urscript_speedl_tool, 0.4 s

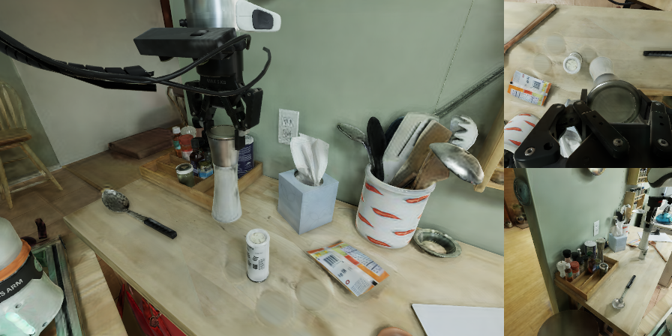R -54 176 407, -2 100 -2, -84 -1 55, 65. Camera 478, -1 50 87, 100 2 0

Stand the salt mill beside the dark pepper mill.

speedl(in_tool([-0.066, 0.092, 0.030, 0.01, 0.01, 0.01]), a=5)
rq_move(184)
